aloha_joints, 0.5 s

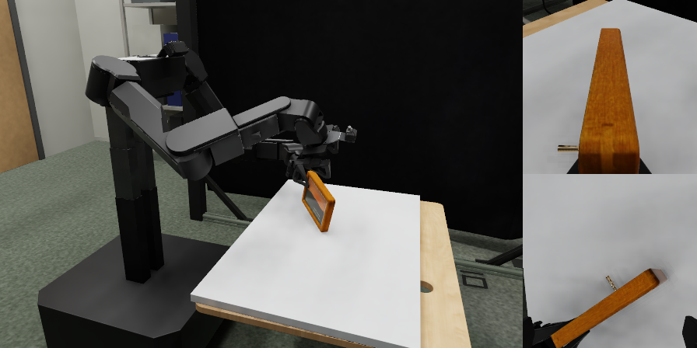R joints -66 21 51 -72 -82 -44 70, 615 -102 234, 32 47 -82, -4 -86 -51, 89. L joints 29 -16 -26 77 33 -32 -30, 536 32 110, 55 -76 -34, -80 -60 5, 21. Camera 784 -1146 581, -31 89 -34, 94 33 0
[0.498, -0.280, -0.448, 1.348, 0.583, -0.551, -0.532, 0.21, -1.151, 0.359, 0.887, -1.257, -1.435, -0.763, 1.219, 0.89]

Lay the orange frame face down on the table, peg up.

[0.381, -0.065, -0.509, 1.521, -0.150, 0.017, -0.452, 0.00, -1.202, 0.190, 0.923, -1.087, -1.405, -0.907, 1.179, 0.90]
